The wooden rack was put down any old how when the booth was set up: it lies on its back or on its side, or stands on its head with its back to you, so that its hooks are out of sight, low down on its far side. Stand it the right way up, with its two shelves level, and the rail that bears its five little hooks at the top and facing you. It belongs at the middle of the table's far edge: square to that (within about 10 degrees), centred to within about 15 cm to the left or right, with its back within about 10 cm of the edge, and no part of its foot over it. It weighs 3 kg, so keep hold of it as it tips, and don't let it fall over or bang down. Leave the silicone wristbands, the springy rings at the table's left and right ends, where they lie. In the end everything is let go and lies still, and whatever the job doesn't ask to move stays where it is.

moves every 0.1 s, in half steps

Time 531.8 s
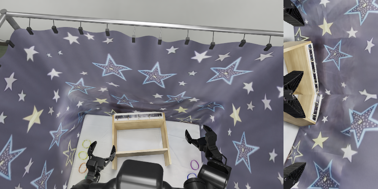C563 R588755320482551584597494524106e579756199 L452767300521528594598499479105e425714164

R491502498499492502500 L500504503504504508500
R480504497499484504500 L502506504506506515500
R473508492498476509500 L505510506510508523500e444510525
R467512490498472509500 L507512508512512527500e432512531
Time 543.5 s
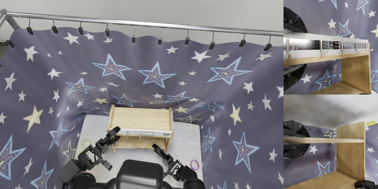C563 R529815302433512573500401516015e586752195 L476755313569513571498599485076e412740189

R509530554526504499490 L506518499524500495490
R508522543520504500490 L503514500516500495490
R506516532517504500490 L504510495514500495490e497500500
R507514528519504502490 L504508491515500494490e496496499
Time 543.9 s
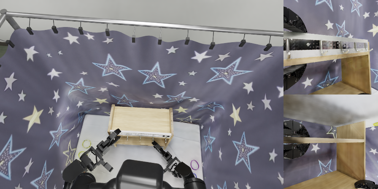C563 R529821308434503575500400505015e583756204 L476759312570504571497600497076e413742189

R507516520513502500490 L503510492509500494490
R506518512506502499490 L502512497502500494490
R507514508 L506508499
R508510509506504499490 L507504500
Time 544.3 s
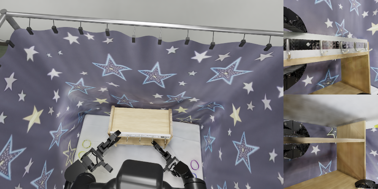C563 R529825309434502575500400503015e582758209 L475764312570503571497600499076e413742189

R507502510506502499490 L506496499504500495490
R507500510506502499490e509500514 L506496499502500494490
R508500509506502499490 L506496499502500494490
R508502506506502499490 L507496498e492496501
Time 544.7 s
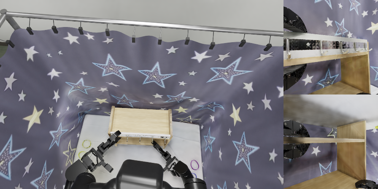C563 R529827310434502575500400503015e582759211 L475765312570502571497600499076e413742190

R506504505 L506498499e492496501
R506506505 L506502499
R506504505
R505502504
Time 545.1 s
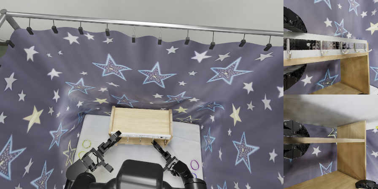C563 R529828310434501575500400502015e582759213 L476766312571501571498600500076e412742191

R506500502
R504500501
R504500501
R504500501
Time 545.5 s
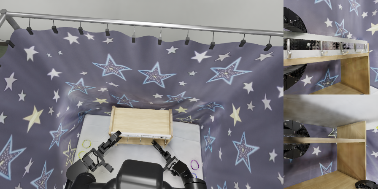C563 R530828310434501575500400501015e582759213 L476766312570501571499600500076e412742190

R504500501
hold
hold
hold
R502502501 L501502498
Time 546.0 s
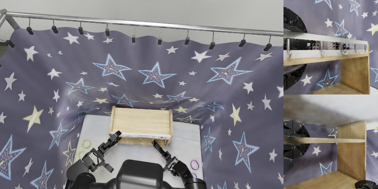C563 R530828310435501576500400501015e582759213 L476766312570500571500600500076e412742190

R502506501 L500504500
R502508501 L500506500
R500510500 L500508500
R500508500 L499508502
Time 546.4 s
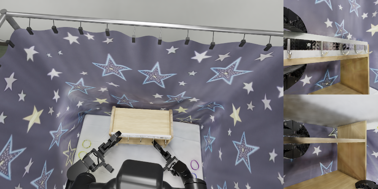C563 R530828311435500576500400500015e581759214 L476766311570500571501600500076e413742190

R500508497 L499506502
R500508497 L499506502
R500506497 L499506502
R500506497 L499506502
R498506496 L497506500
R498506496 L497506500
R498506496 L497504500
R498506496 L499504502
R500506497 L499504502
R500506497
R498504496
R498504496
R500504497
R500502497
R500502497
R500502497
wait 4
R500502497500500500534 L498502499500500500529
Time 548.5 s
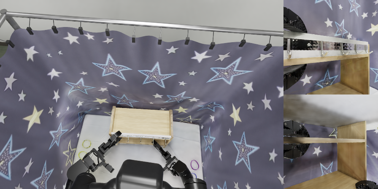C563 R530829311435500576500400500016e581759214 L476767312570500571500600500076e413743191

R500502497500500500534 L498502499500500500529
R498502499500500500530 L500500500500500500527
R498500499500500500513 L504504495499500502514
R498500499500500500505 L504504495
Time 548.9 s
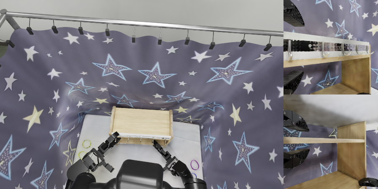C563 R530829311435500576500400500046e581759214 L476766312570499572500600501105e413743191

L502504497
L501504498
hold
R511498488 L491502488
R522498477 L481500478
